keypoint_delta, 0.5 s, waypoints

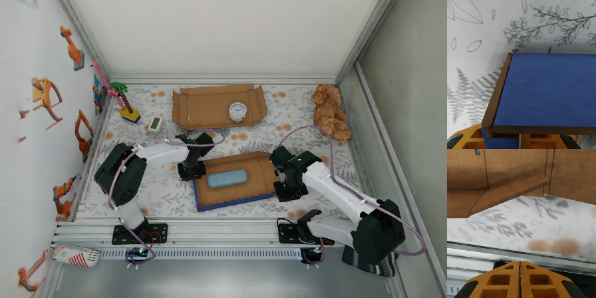R 231 861 291, 3 100 -7, 98 -1 21, 0. L -119 921 394, -2 100 -3, 98 3 20, 8. Camera 946, 0 87 50, 100 0 0

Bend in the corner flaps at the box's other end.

R500493504494501517494501517 L500500500494500501510500504
